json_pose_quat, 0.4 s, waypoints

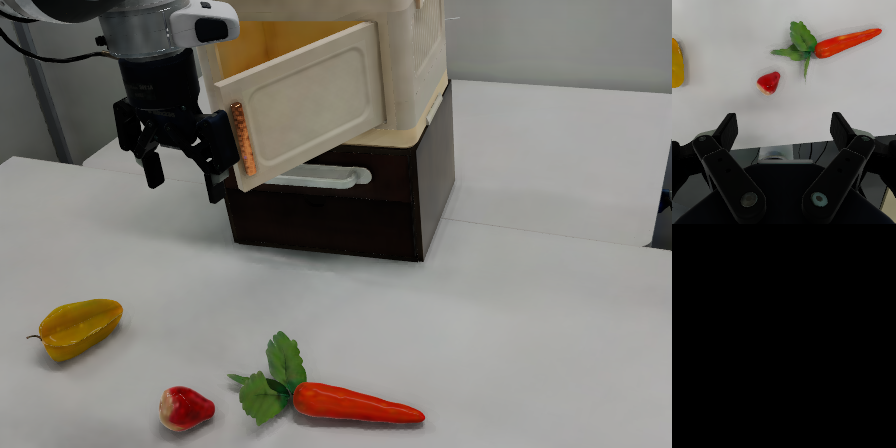R 563 -44 332, -4 0 -100, 0 -100 0, 89. Camera 59 -615 751, 67 50 -55, 52 -84 -12
{"arm": {"position": [0.563, -0.044, 0.332], "rotation": [0.000, -1.000, -0.002, 0.022], "gripper": 0.089}}

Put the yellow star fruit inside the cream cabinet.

{"arm": {"position": [0.577, 0.080, 0.222], "rotation": [-0.233, -0.968, 0.048, -0.084]}}
